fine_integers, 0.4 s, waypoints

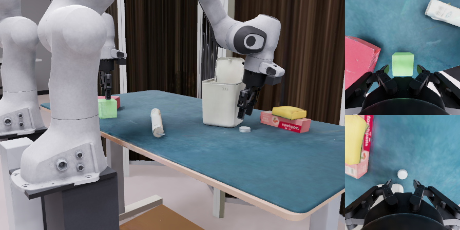R 611 -263 64, -6 19 -98, -95 -32 0, 65. L 329 241 86, 0 0 -100, -29 -96 0, 85. Camera -300 -1021 324, 60 77 -22, 79 -61 0
61070,-26278,6376,-24450,17579,2501,6488,32930,24074,8599,-31063,4675,30,8462

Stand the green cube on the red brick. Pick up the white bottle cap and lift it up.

61279,-26140,5690,-24352,17593,2497,6480,32921,24069,8596,-31073,4675,34,8495
